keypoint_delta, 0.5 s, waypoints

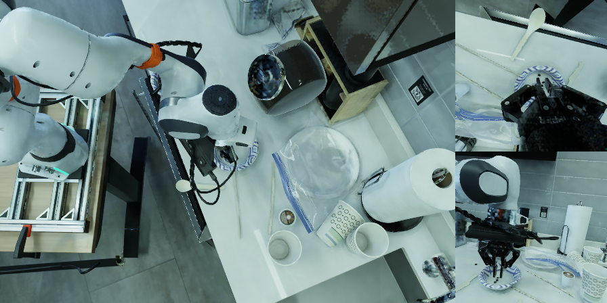R -21 1009 319, -1 100 -1, -54 0 84, 19. Camera 1071, 0 95 30, 100 0 0

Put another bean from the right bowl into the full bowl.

R503547501504499498498499505
